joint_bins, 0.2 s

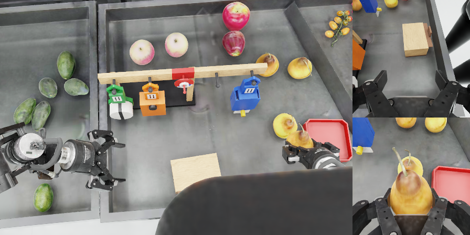R joints 25 -40 6 81 86 6 26, 345 -314 105, 59 5 -80, 9 -100 0, 68. L joints -55 44 14 -77 -45 -14 33, 278 182 183, 3 -67 -74, -100 -4 0, 87. Camera 101 48 1053, 33 0 -94, -1 -100 0

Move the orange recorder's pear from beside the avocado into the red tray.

125 129 133 121 136 133 132 180 128 128 128 128 128 128 128 255
